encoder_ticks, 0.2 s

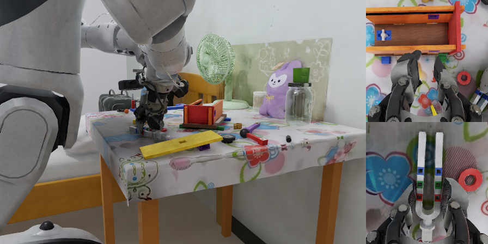R joints -53 -50 17 -107 -62 -40 48, 222 -22 16, -12 46 -88, 96 29 2, 39. L joints 64 -47 -33 -115 51 15 -40, 373 55 110, 52 -48 -70, -68 -74 0, 18. Camera -22 -813 207, 41 89 -20, 91 -42 0
1439,1480,2240,836,1340,1596,2595,39,2771,1511,1676,739,2634,2214,1592,18

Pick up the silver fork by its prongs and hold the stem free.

1441,1479,2238,837,1343,1597,2603,49,2771,1511,1676,739,2634,2214,1592,56
